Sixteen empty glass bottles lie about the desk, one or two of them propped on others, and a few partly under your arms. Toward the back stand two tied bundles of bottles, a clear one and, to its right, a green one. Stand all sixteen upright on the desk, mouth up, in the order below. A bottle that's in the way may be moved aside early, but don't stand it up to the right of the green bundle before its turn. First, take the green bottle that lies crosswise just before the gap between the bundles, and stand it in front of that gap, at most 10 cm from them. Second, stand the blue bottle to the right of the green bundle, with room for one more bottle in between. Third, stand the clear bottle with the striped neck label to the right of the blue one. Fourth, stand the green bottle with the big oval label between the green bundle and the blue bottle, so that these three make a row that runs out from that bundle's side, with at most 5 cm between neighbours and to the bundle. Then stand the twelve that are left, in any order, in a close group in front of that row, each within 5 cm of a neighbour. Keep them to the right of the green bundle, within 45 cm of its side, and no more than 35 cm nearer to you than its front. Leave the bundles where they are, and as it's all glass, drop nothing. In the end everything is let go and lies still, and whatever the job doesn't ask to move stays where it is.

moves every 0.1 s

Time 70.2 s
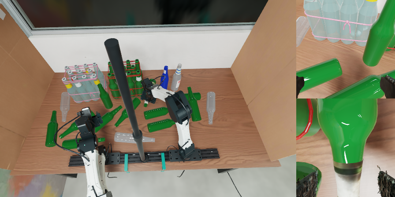C557 R498739400486592537595523479063 L409700349472537589595500530090

R505527499498501498500
R505521500
R506519500499501498500
R506515501
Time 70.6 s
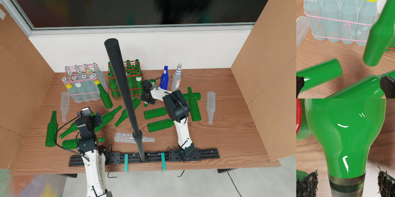C557 R497745402486592537595522479063 L409700349472537589595500530090

R505510502
R504508503501501499500
R502506506
R502504507502501500500
